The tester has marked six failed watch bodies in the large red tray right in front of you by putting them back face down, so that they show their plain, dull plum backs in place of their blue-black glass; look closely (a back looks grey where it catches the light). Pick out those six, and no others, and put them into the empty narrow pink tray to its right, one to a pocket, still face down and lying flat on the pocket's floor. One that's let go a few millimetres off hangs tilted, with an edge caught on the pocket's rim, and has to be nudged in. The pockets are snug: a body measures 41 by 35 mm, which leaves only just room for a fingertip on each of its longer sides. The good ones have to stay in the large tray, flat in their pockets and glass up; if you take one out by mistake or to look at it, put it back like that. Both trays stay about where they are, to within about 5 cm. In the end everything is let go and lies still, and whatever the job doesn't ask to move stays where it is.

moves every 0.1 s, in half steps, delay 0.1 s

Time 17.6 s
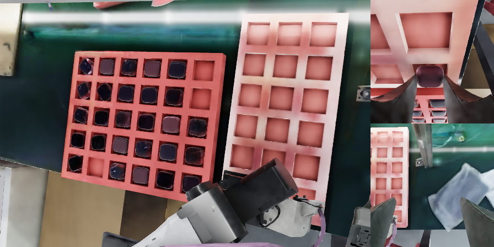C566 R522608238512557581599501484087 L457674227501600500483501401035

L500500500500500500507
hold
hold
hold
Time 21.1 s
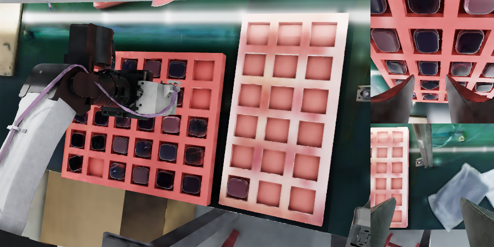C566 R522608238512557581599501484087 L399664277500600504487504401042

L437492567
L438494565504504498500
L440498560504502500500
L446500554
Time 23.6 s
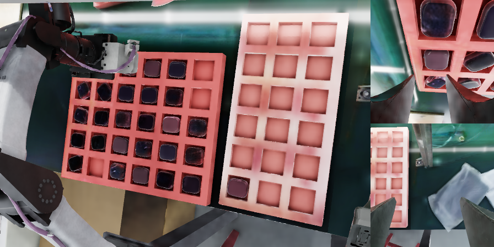C566 R522608238512557581599501484087 L376669298499600506488506401042

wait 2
L502506496498494498494
L502510494498488498494
L502512494498488498500
L502516494496490498500
L502518494496494498500
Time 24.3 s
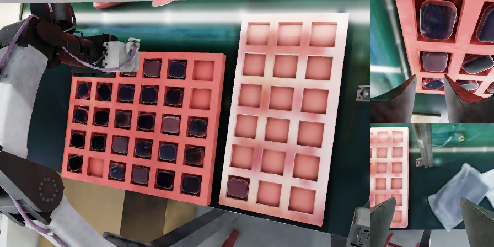C566 R522608238512557581599501484087 L376670297499600505491505400036

L502520496496496498500
L502512498
L502506498
hold
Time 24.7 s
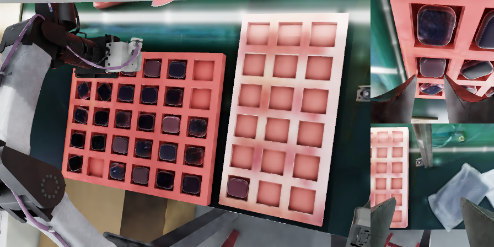C566 R522608238512557581599501484087 L376673297500600503493503400036

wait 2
L502516496496500498500
L502526494494502498500
L502526496494502498500
L502526494494502498500
L502524496494502498500
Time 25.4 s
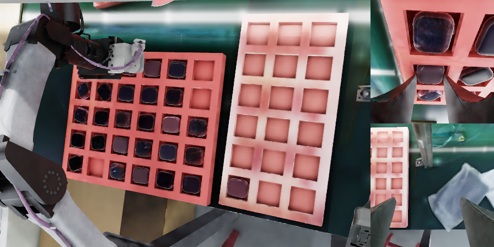C566 R522608238512557581599501484087 L376676296500600500493500400036

L502524494494502498500
L502524494494502498500
L502510498498502500500
L502498500500502500500
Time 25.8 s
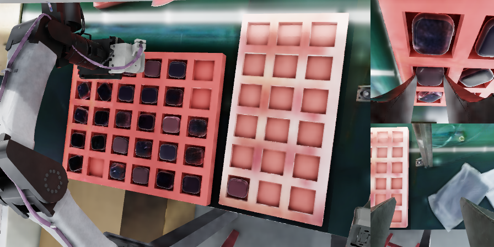C566 R522608238512557581599501484087 L376676296500600499493499400036

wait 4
L502500500500502500489
L502500500500502500489
L502500500500502500490
L502500500500502500490
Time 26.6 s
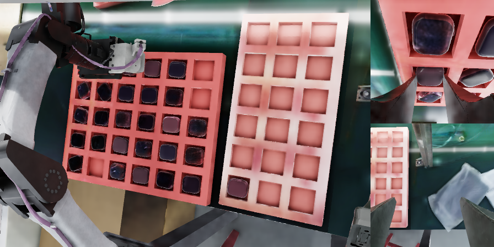C566 R522608238512557581599501484087 L376676296500600499493499400035

L502500500500502500490
L500470506508502501490
L499440510516502501490
L499426512520502503490
L499410514522502502490
L518404497516502501490
L537404481512502499490
L558422470510502499490
